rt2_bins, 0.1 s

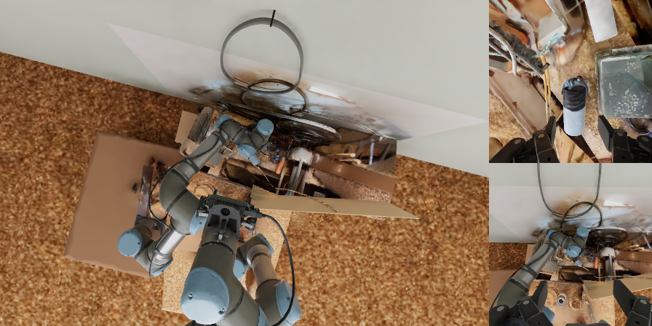R 379 -175 821, 49 -1 -87, 1 -100 2, 88. L 584 -218 97, -28 7 -96, 75 -61 -26, 59. Camera 443 -186 1488, 4 0 -100, 24 -97 1

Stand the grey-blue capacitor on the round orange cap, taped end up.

0 128 128 128 128 128 128 0 130 128 128 128 130 128 87
